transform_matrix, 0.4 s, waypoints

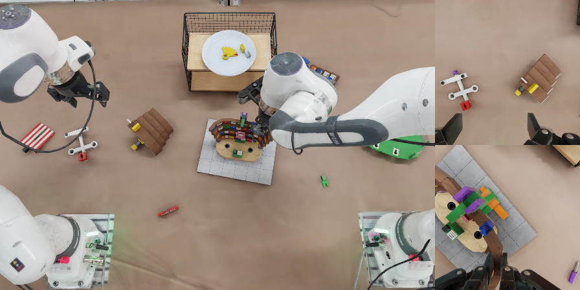R 326 -109 139, -3 -2 -100, 61 -79 0, 11. L 359 415 277, 0 1 -100, 1 -100 -1, 78. Camera -41 28 1065, 32 2 -95, -1 -100 -3
right matrix: 0.790 0.613 -0.025 0.326 0.612 -0.790 -0.025 -0.109 -0.035 0.004 -0.999 0.139; gripper: 0.011
left matrix: 1.000 0.009 -0.004 0.359 0.009 -1.000 0.007 0.415 -0.003 -0.007 -1.000 0.277; gripper: 0.078

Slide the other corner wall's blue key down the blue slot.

right matrix: 0.791 0.611 -0.026 0.326 0.611 -0.792 -0.026 -0.109 -0.037 0.005 -0.999 0.115; gripper: 0.000
left matrix: 1.000 0.009 -0.004 0.359 0.009 -1.000 0.007 0.415 -0.004 -0.007 -1.000 0.278
